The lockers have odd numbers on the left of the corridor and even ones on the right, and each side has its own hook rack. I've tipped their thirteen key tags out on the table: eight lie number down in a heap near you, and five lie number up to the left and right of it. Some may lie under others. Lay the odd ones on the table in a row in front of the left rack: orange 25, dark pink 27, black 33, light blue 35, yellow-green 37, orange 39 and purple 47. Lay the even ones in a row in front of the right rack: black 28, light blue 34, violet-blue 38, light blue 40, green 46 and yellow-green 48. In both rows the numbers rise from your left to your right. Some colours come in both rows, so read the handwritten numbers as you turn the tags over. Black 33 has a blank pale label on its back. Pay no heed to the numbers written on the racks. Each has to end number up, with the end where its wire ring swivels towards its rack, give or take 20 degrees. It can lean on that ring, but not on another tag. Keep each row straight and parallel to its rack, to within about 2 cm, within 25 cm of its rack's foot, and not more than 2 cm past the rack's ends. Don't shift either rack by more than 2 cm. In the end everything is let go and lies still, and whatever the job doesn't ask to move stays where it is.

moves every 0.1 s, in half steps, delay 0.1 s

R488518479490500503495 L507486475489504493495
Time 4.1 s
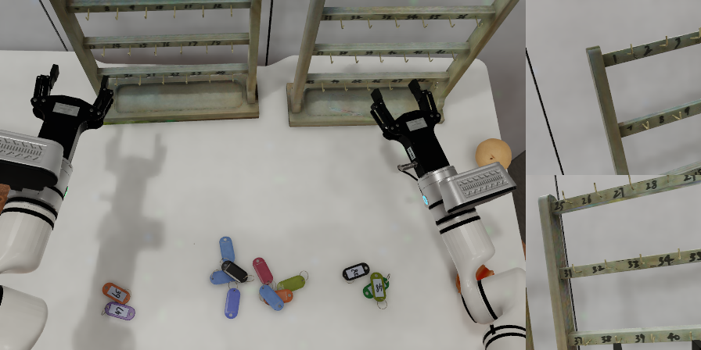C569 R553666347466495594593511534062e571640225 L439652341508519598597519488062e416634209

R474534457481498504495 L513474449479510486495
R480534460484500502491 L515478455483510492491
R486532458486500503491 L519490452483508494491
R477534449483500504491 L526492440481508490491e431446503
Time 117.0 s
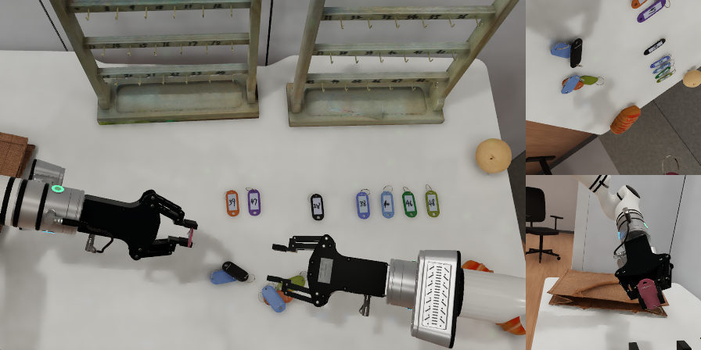C569 R505664278405526519516487598036e596628213 L479665288592538491529451582021e402606249

R496536500490500483500 L467534523516500518500
R496534502492500483500 L471532523516502518500
R494546501486504476500 L465544528522506524500
R496530502492502483500 L473532523514504518500
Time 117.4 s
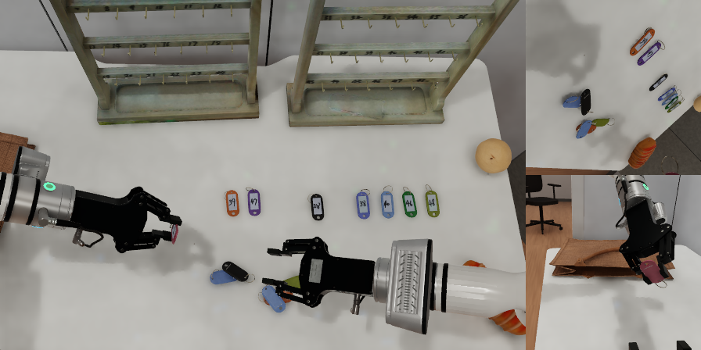C569 R504673278410540517517495598036e598626217 L471674292585552495538444574021e401604249

R496526502494502483500 L475530526514504518500
R496540502486504476500 L466542533522508524500
R496526500494500483500 L475528526516506518500
R496520504496502481500e499490528 L479526524514506518500
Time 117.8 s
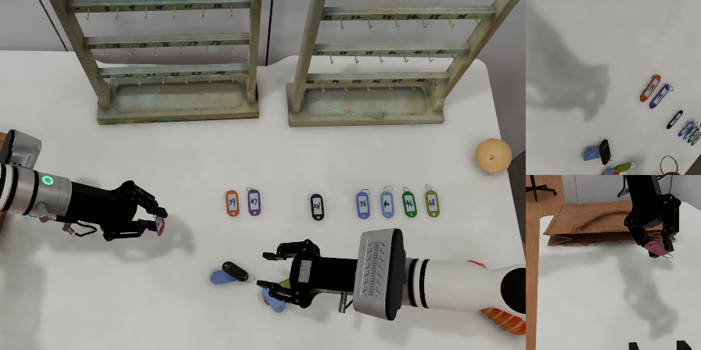C569 R503680279417553516519501598036e600623223 L465681298577564499549442565021e402602251

R494534499487506474500e498486542 L470540533519510526500
R490532501489504473500 L465546543523512531500
R492530503489504473500 L469542543521512530500
R494528503489504473500 L472540537521512530500
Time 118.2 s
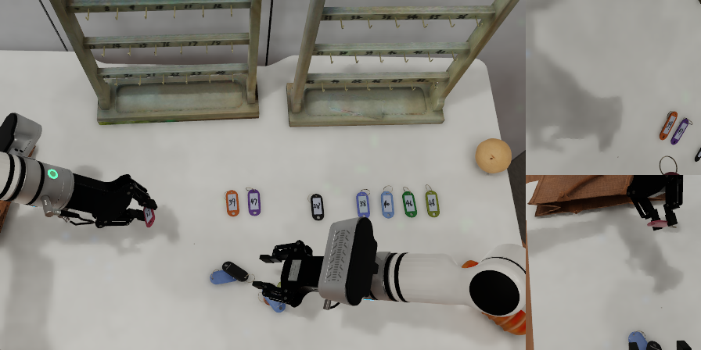C569 R502687279428568514526508596036e599620232 L459689304564577503564445553021e403600253

R492528501489504471500 L476536536521514530500
R490524501489506471500 L479530528519516532500
R488522499491504473500 L483526524517516532500
R490520499491506473500 L488522519517518532500
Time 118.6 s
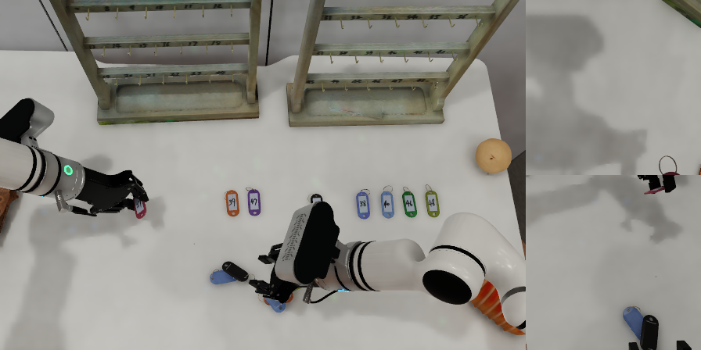C569 R501693280445583511535511593036e592618244 L453697310545589509580455540021e406598256

R492522499489508471500 L486520517515518532500
R492518499491508471500 L491516513515520532500
R492516497491506475500 L493514511513518532500
R494510497494502483500 L499508508508514519500
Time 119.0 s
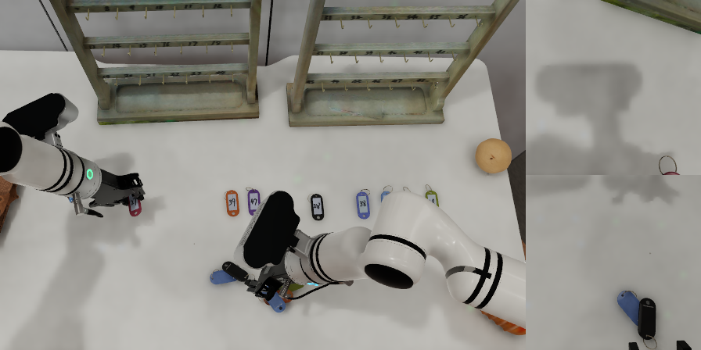C569 R501697280463593507544511589036e581617254 L450701313525596514592472526021e409593260

R496508500496504483500 L499508508506514517500
R498512498494508479500 L493510505506512523500
R496510498494506481500 L499508506508514521500
R496510498494508479500 L501508506508516523500e529512507
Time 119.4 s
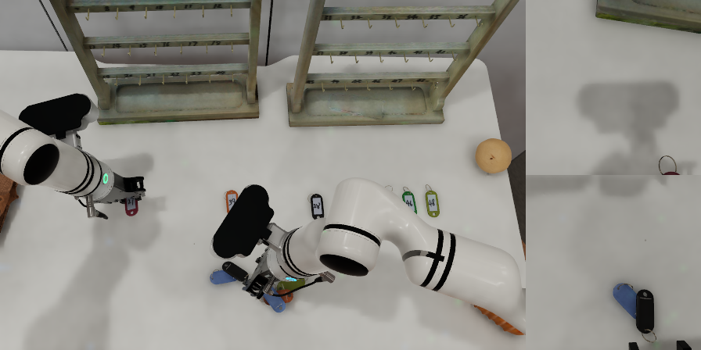C569 R500699280476597504549509587036e570615260 L449704314512598517597485517021e415591264

R500512498493510475500 L499512506505516529500e537522508
R496508496496504483500 L508508501502512518500
R496502496499500494500 L506500501501506506500
L498498502
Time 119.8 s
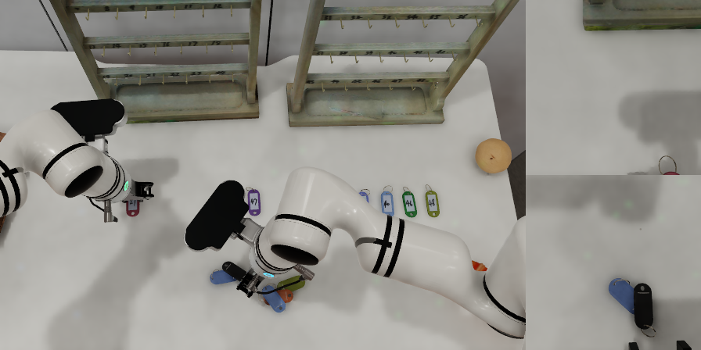C569 R500701280488599502555505584036e560614263 L449706314499598519600499507021e420593265

hold
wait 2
R498506500 L502502502
R494512503 L502504502
R491514505 L502504500
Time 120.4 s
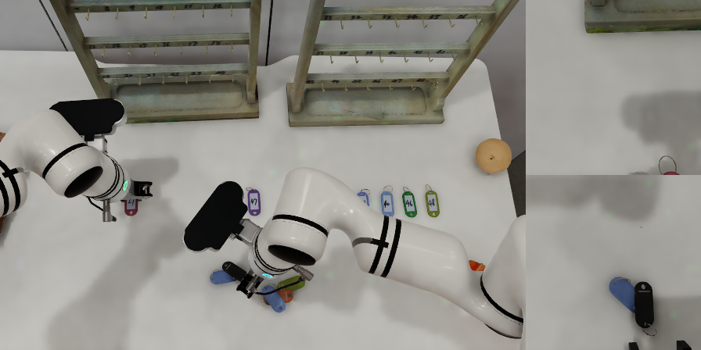C569 R500702280489599501555505584036e559614263 L448706315499598519600500507021e420593265

R491512505 L504506498e495520491
R491512505 L502506500e495524489
R489512505 L500508498
R489512505 L500506498
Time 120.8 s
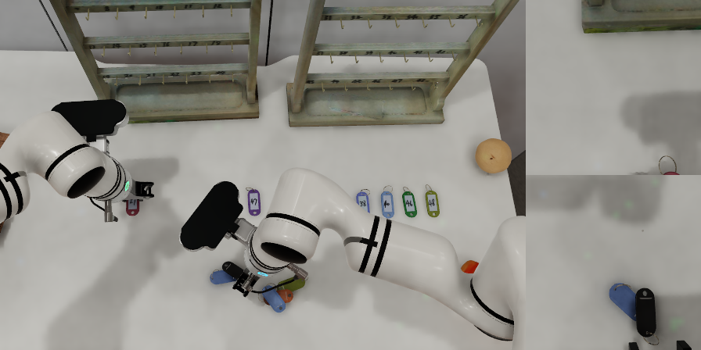C569 R499704281489599501555505583036e557615263 L448706315499598519600500507021e420596264

R494506503 L502504498
R496508502 L502504498
R496512504e495492506 L500506500
R494514503e493492505 L500506500
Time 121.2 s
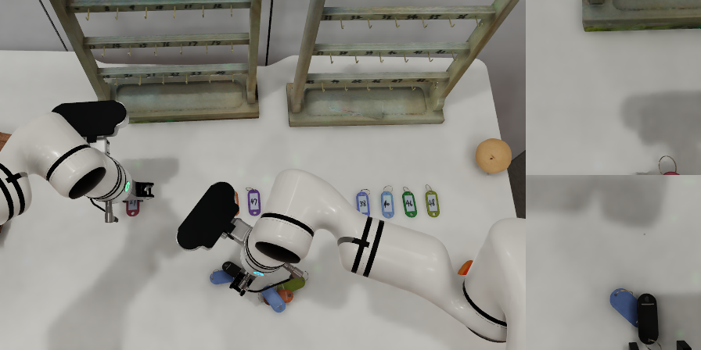C569 R497706281489599501555505584036e556615263 L448707315499598519600500507021e420597264

R493510507 L500506498e499516494
R495512506 L502506498e499516492
R494514501 L502508496
R494514503 L500508498
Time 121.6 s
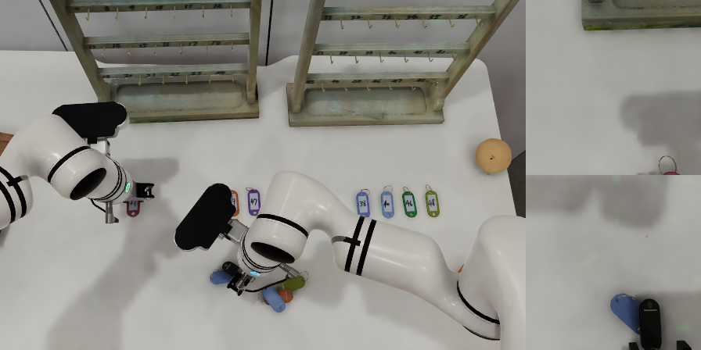C569 R496709282489599501555505584036e554615263 L449708315499598519600500507021e420599263

R496514502 L500508500
R496514502 L500510500
R496516502e494494503 L504510498
R498514500e495492506 L502510498
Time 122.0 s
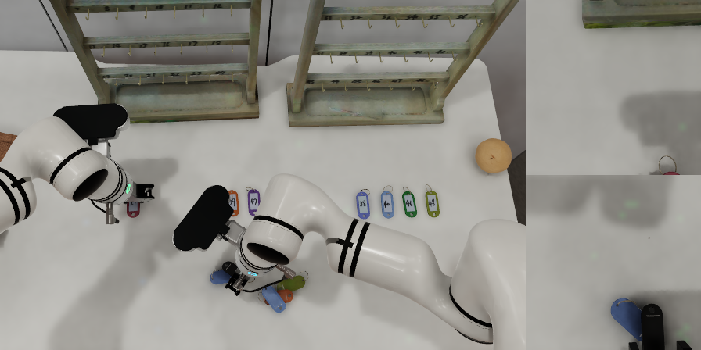C569 R496712282489599501554505584036e553616262 L448710315499598519600500507021e421600263

R498508504 L500512500
R499510506 L500516500
R498508502 L502514498
R498506500 L504506498
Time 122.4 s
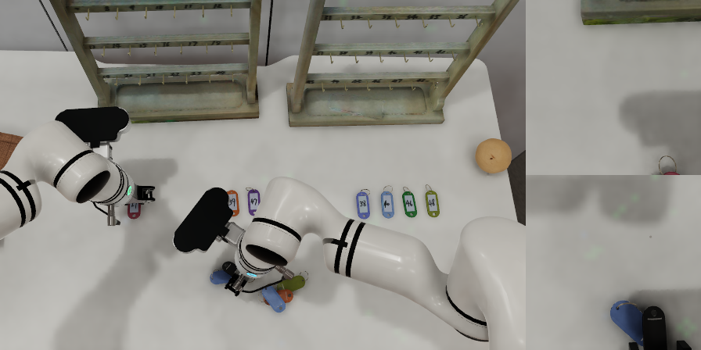C569 R495714282489599501555505584036e552615263 L448712315499598519600500507021e422601262

R500504502
R500504502
R500504500
R500504500e497490508
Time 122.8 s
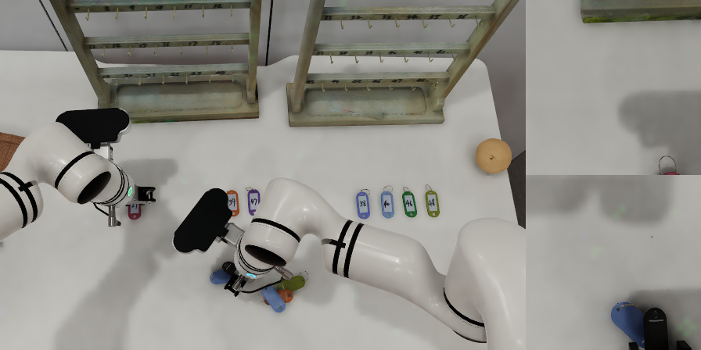C569 R495715282489599501555505584036e551615263 L448712315499598519600500507021e422602262

R500504500e497488508
R499500506
R499502506
R500504504
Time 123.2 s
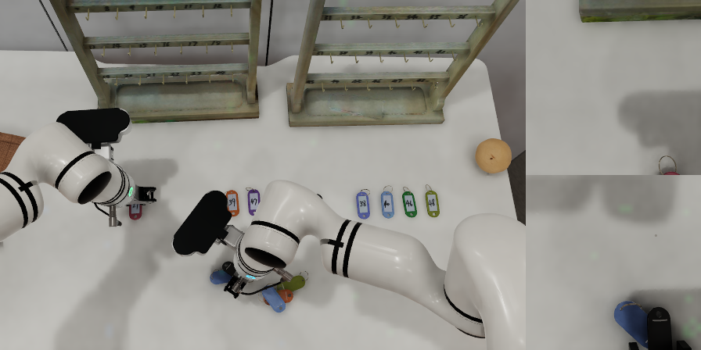C569 R495715282489599501554505584036e551614263 L449712315499598519600500507021e422602262

R500500500
hold
hold
hold
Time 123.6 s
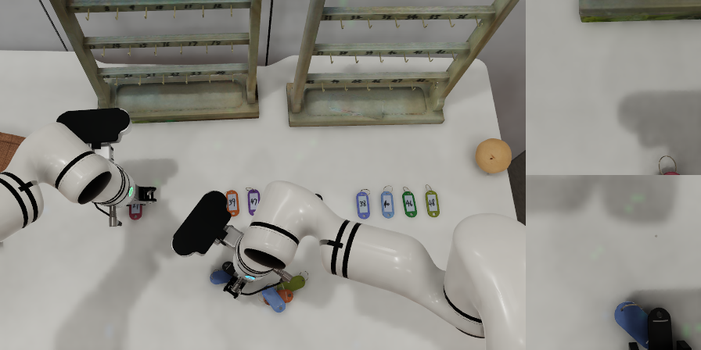C569 R495715282489599501554505584036e551614263 L449712315499598519600500507021e422602262

hold
L500502500
L498504498
R502502504 L498508498
R501504506 L498512500
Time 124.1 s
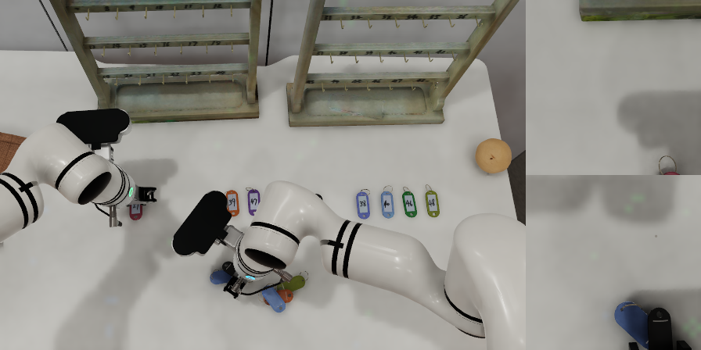C569 R495715282488599501554505584036e551614263 L449713315499598519600499507021e423602262

R501504506500502500495 L498510500
R502504504500500500495 L500506500
R502504504500500500491 L500504500500500500514
R500504502500500500491e495490506 L500502500500500500510
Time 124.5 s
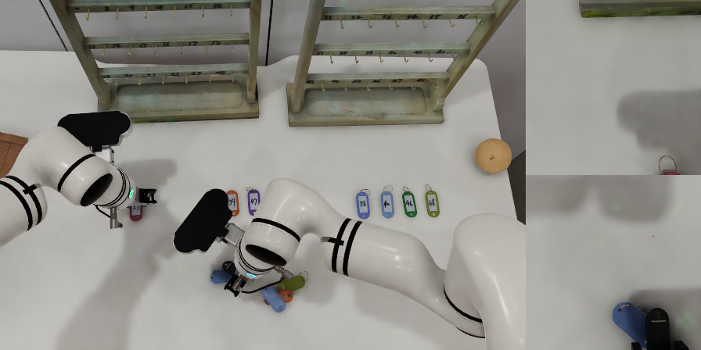C569 R495716283488599501555506583030e551614263 L449715315499598519600500507022e424603262

R498504500500500500491e495488506 L500500500500500502506
R496502498500500500491
R495498493500500502492 L500494500
R495496493498500502493 L498488500
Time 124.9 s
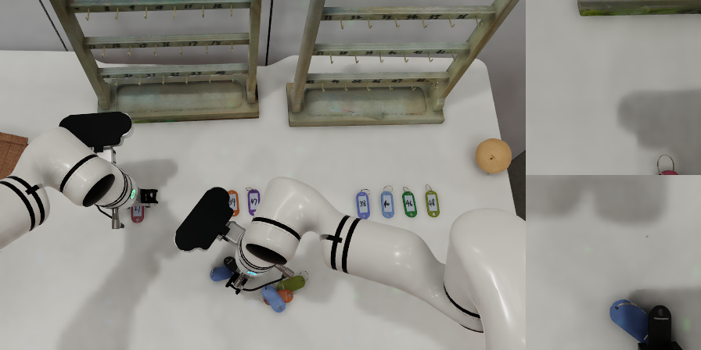C569 R496716283489599502555505583020e550612264 L449715315499598519600500508031e424603262

R498478498500500500495 L498470502
R500462502500500500495 L498456502
R498442504500498500506 L498440504
R500430504 L500430502
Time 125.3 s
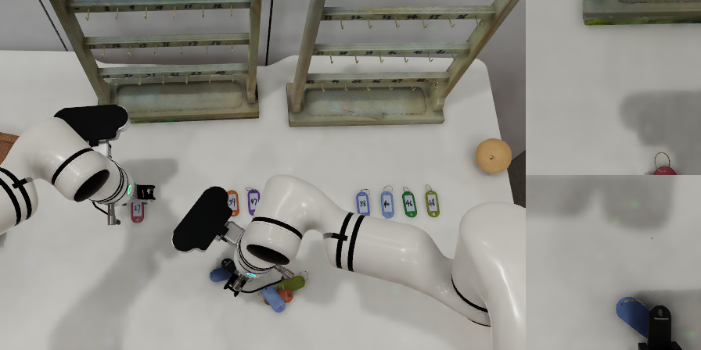C569 R495711282488599501555506583020e552610266 L448708315499598519600500508031e421599263

R498454504 L502454502
R500484504 L502484500
hold
hold
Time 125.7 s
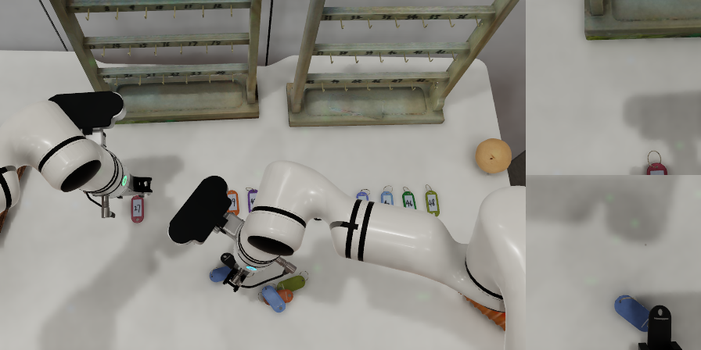C569 R495704283489599501555506583020e554606268 L449701315499598519600500507031e417593264

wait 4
R498488500503502514500 L511490489501508488506
R498476500505504527500 L523480476502518478506
R506468503507506533500 L526474463505520472500
R504464502506504537500 L533472455505522470500
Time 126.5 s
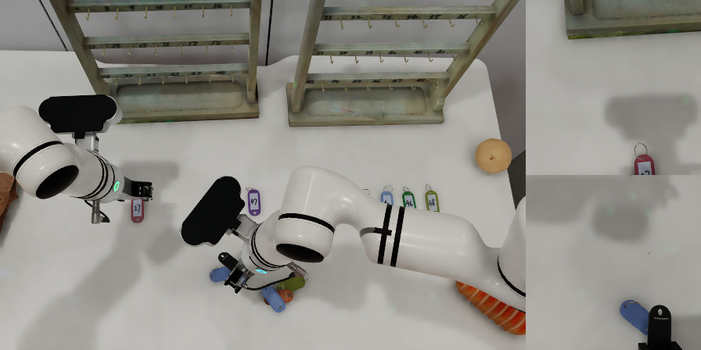C569 R494700282476597503554510583020e563607266 L451698312509597520600491498036e410592261

R506464503506504537500 L533472449505522470500
R508464501506506537500 L533472449505520470500
R508462499504506537500 L533472449507522471500
R508462499504506537500 L531472451507520469500
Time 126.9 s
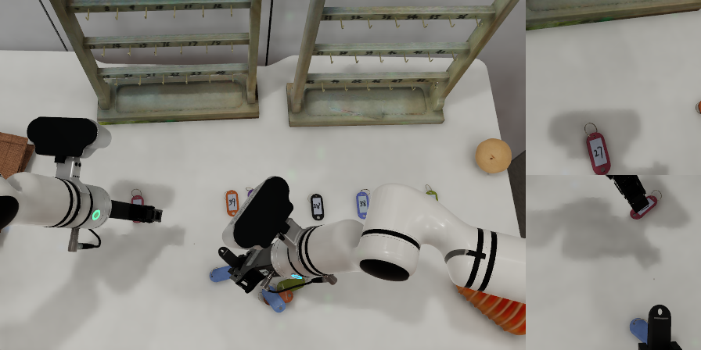C569 R494692282452587508551521583020e583609259 L459692302533592521594471480036e396592252

R508464499504506537500 L529472451509518469500
R509464495502506536500 L529472451509516471500
R508464497502508536500 L531470451509516471500
R508464499502508536500 L531468453509516469500
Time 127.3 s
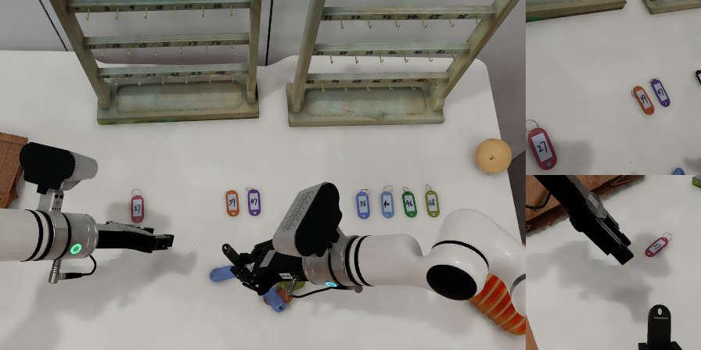C569 R494684281431571512545530584020e596612246 L465686291554582520581455462036e388596239

R508464497500508536500 L531468453511516469500
R510466497498510536500 L533468455511514469500
R507466493498508538500 L535466457511514469500
R505466490498506538500 L534464461511514469500
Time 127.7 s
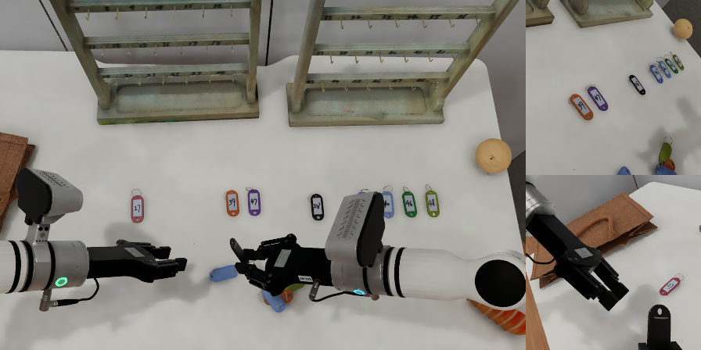C569 R495675281415551516538538584020e600619231 L473679282573566518563445446036e386604226

R503464492498504538500 L536458468513512469500
R501464492500504538500 L535456472515512469500
R501462494500504538500 L536452480515512469500
R501462492500504538500 L537450488515512471500
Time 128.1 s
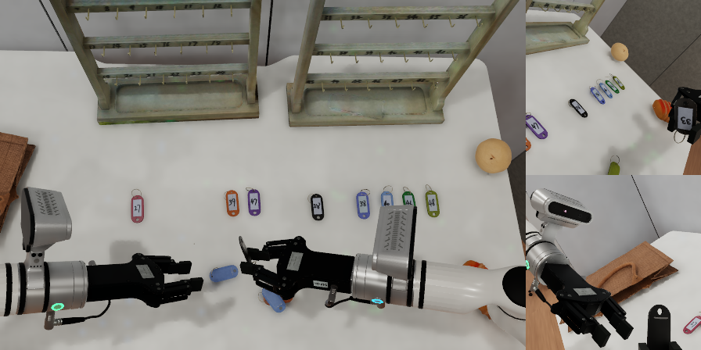C569 R496667279405526518529545585020e595628219 L480670275587547515544440433036e389613218

R500468496500502538500 L531458495515510469500
R500478496500502538500 L522468500517510470500
R498488500499502524500 L510486503508504483500
R496496500497500508500 L504494504501500494500
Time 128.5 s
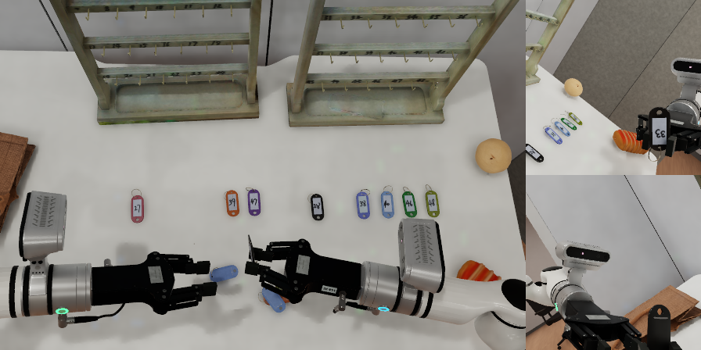C569 R497662278402502519518549585020e588634217 L486663273595527512526442423036e395620217

hold
hold
hold
hold
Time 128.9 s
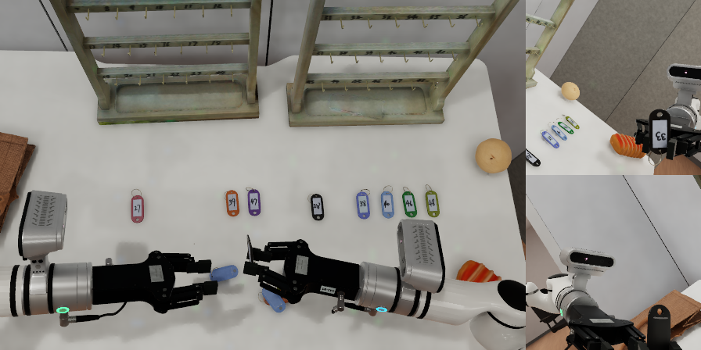C569 R496661278402500519517550585020e586635217 L486663274596526512526441423036e396620218

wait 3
L516482518500504498500
L532464536499506494500
L538462538501508494500
L532478525500506496500
L526486517
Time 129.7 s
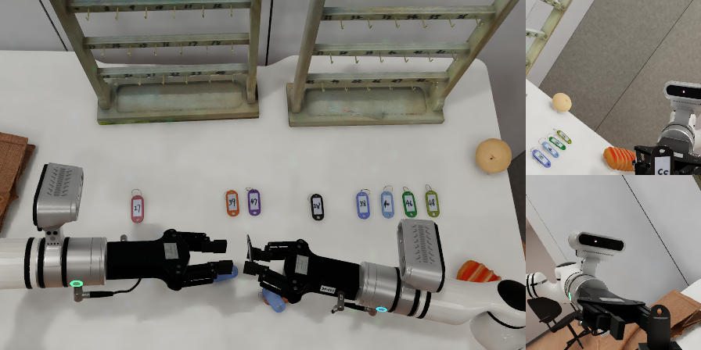C569 R496661279402500519517550585020e586635217 L492657279597523508521440423036e398620225

L521490512498504498500
L515492512
L513496507
L514502503
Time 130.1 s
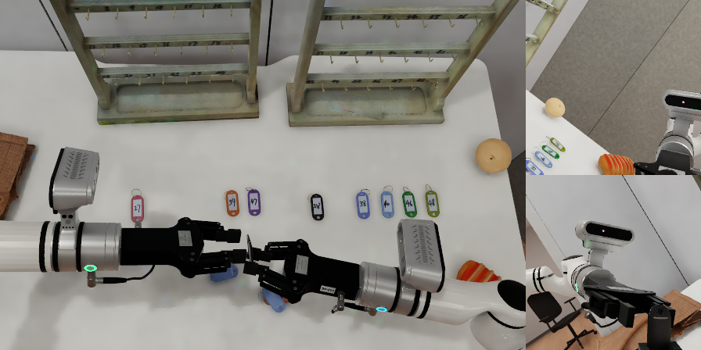C569 R496661279402500519517550585020e586635217 L496655282597522506518440422036e401620230

L514506501
L514508499
L514506499
L510504499500500500495
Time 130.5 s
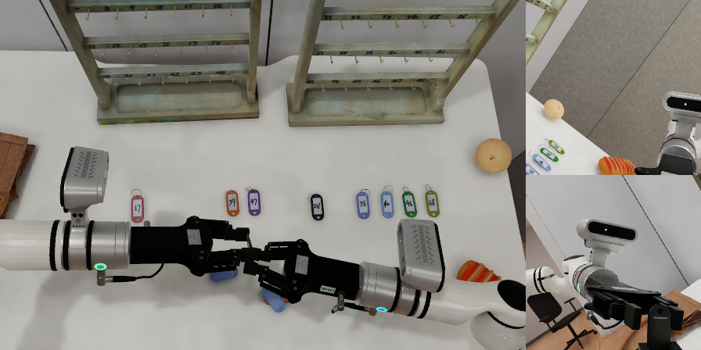C569 R496661279402500519517550585020e586635217 L498655282597521506518439422036e402621230

L504502500500500500495
L502504500500500500491
L500504500500500500491
L500502500500500500491
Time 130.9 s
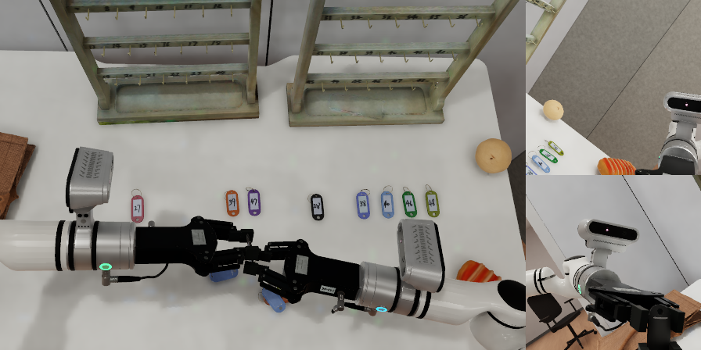C569 R496661279402500519517550585020e586635217 L499656282598521506518439422028e403621231

L500500500500500500491
L500500500500500500491
L500500498500500500493
L500500498500500500495
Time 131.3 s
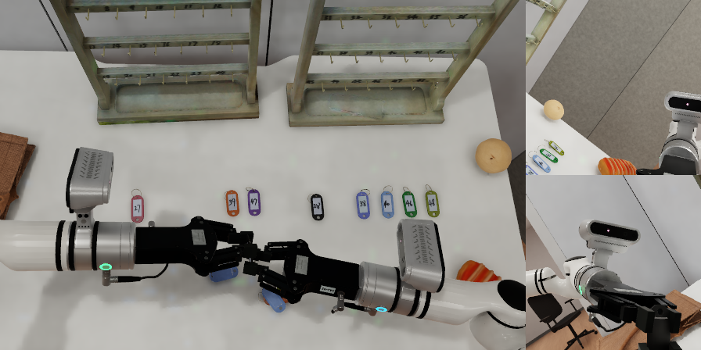C569 R496661278402500519517550585020e586635217 L499656282598521506518439422021e403621231

R500500500500500500517 L500500498500500500495
R500500500500500500517 L500500500500500500506
R521504496502500498512 L479504504504500502500
R541508494503500494500 L457508508507500507500
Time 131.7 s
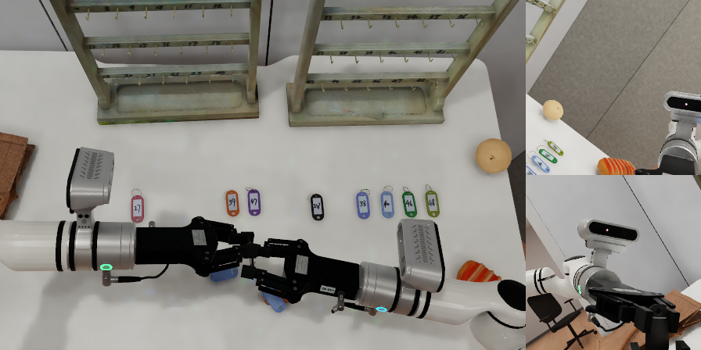C569 R497661278402500519517550585035e587635217 L499656282598521506518440422021e402621231

R549516495506500485500 L444524520519502514500
R545520497510500479500 L441536526528504519500
R526514497508500485500 L464526518519502514500
R524518499506500485500 L470526519519504514500
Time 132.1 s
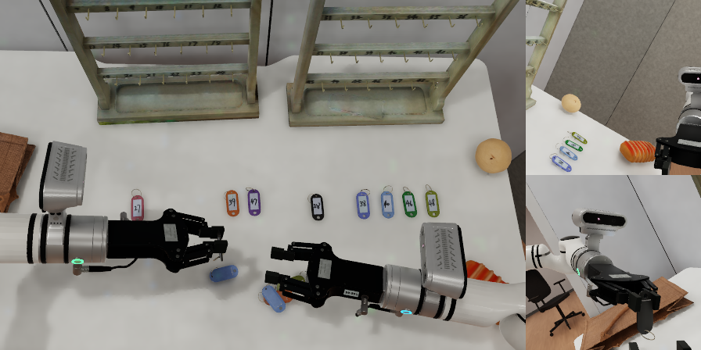C569 R505664278402510519521544587035e592632215 L489660285595529507521453414021e400619232

R526524499508498479500 L465538527526506519500
R530530501511496475500 L458544532530508521500
R528530501511496475500 L463542530530508523500
R524530501511496475500 L467540529530510523500
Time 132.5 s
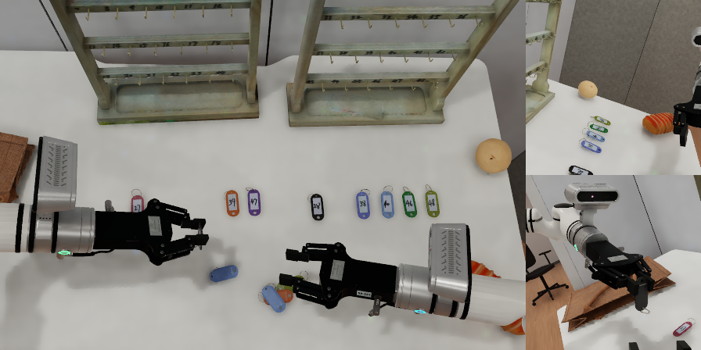C569 R510670278405523519526535590035e596628215 L482668290591540509521473406021e400617235

R520530500511494475500 L469540529530510523500
R518532502511494475500 L471540527528512523500
R516528504511494475500 L473538525530512523500
R514526501509492475500 L475536526528514525500
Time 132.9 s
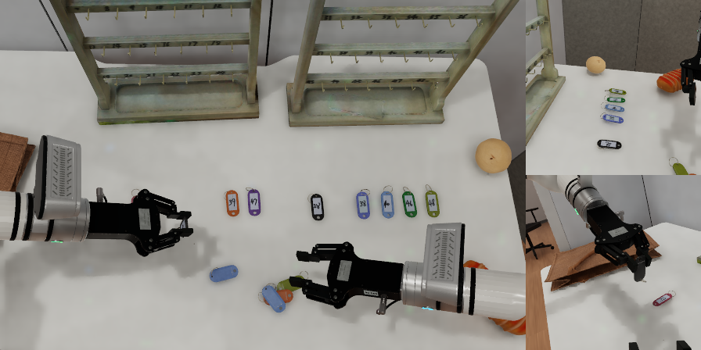C569 R514676279409538518529524593035e600625215 L476676295585552511516496401021e400615238

R512526501509492475500 L478534522528516525500
R512526503511492475500e509488511 L480530522528516525500
R510524503511490475500e507488513 L480530520526516525500
R508522503510490477500 L482528520526518525500
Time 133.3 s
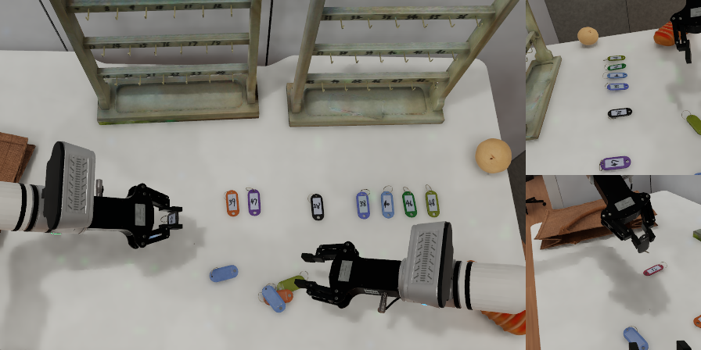C569 R517682279417553516527513595035e602622218 L472683299576563514503517402021e400613240

R508522503508490477500 L484528520526520525500
R508522501509490475500 L484526518524520525500
R506518505509488475500 L486524517524520525500
R506518503509486475500 L486522515524522525500
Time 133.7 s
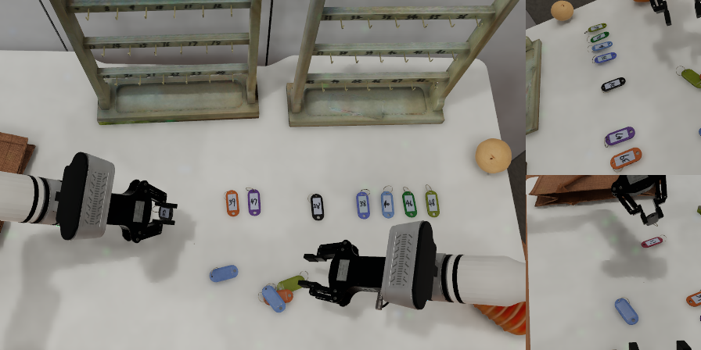C569 R519687280426566515523504597036e604618222 L468689302566573515485533407021e400611243

R506516505509486475500 L486522515522524524500
R504516502508486477500 L488520517520524524500
R504516504506486477500 L490520515519524526500
R504516502506486477500 L491518513519526526500
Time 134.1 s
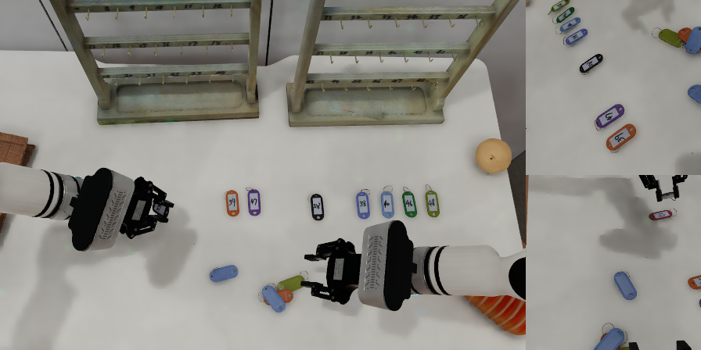C569 R520691280438577512515496599036e604614230 L465693305555582516464541416021e401609246

R502514502506484477500 L491516513519526526500
R502514498504484476500 L491516513517526526500
R502512500504484476500 L493514511515528526500
R500512500503484476500 L493514511513528526500
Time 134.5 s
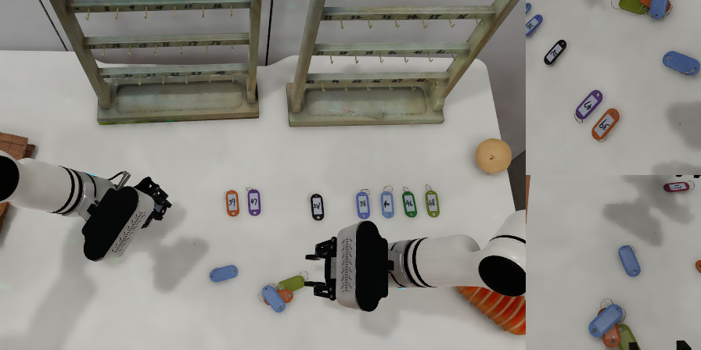C569 R522694281451587510505491599036e602612238 L463697307542589518442541430021e403606250

R498512500503484476500 L495514512514528524500
R498512500502482478500 L497514510513528526500
R500512500502482478500 L497512508511530525500e525480529
R500512500501484476500 L499510508509532525500e529480529
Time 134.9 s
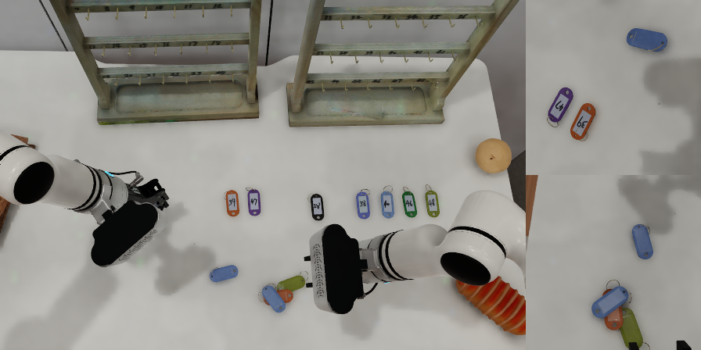C569 R522697281465593507492490599036e596610248 L461700308529594518423534447021e408604255

R498510500501484476500 L495510510509530525500
R498510500498482478500 L495510508507530527500
R498510500498482478500 L495512506507530527500
R498508500498484478500 L497510508505530525500
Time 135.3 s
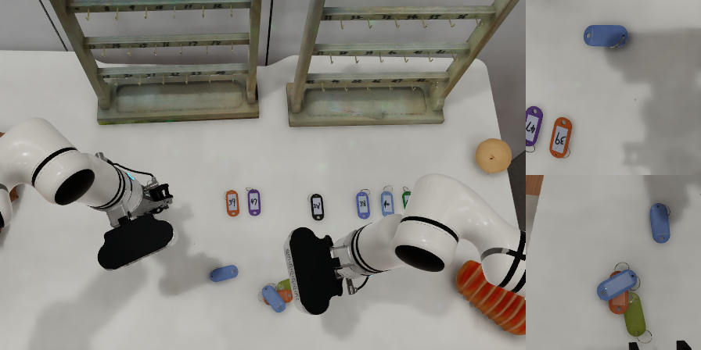C569 R523699281480598504480492598036e587609256 L460703309516597519408521466021e415601260

R498508498498484478500 L495510506503530526500
R498508498496484477500 L497508506503530526500
R498508498496482477500 L500508504501530526500
R496504498497488486500 L500504504500518516500
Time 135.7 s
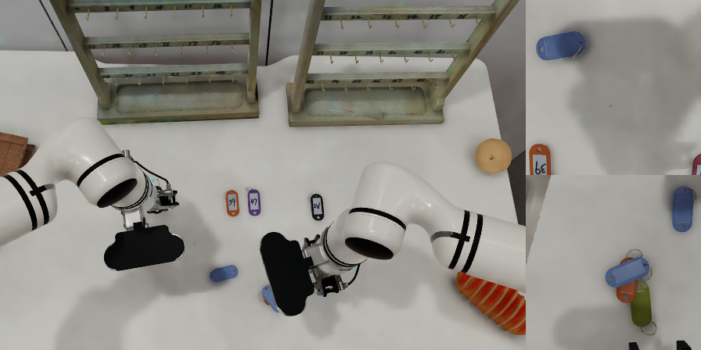C569 R524701282496600501469498595036e576607263 L460705310502598519401504487021e423600263

R496502496498496496500 L500500504502506504500
L498500502
hold
hold
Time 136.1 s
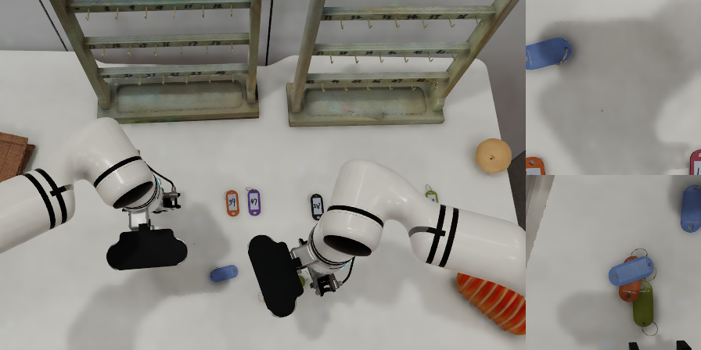C569 R523702282500600500466500594036e572607265 L460705310499598519400500492021e426600264

hold
R489518493 L500508502
R479536490 L498516502
R475548489 L498520500
R479550492 L500520500
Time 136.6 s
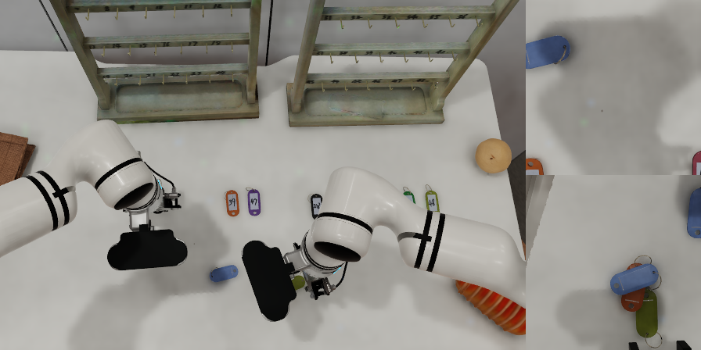C569 R521706280500600500466500594036e569609264 L460707310499598520400500493021e427601264

R488540495 L500518500
R494532495 L500516500
R498524498 L500516500
R498518498 L500516500
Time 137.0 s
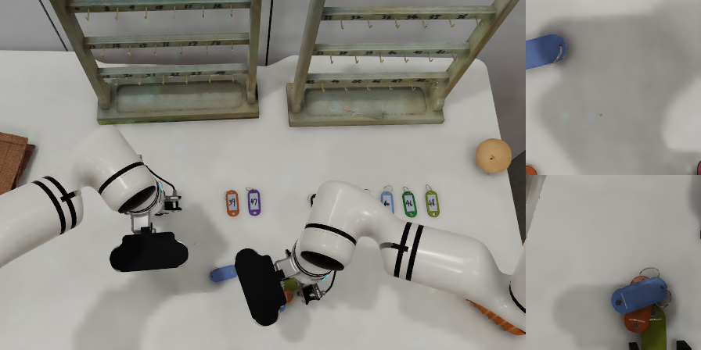C569 R519714280500600500466500594036e566613262 L460711310499598520400500493021e429603263

R498512500 L500512500
R500508500 L500510500
R500506500 L500510500
L500508500
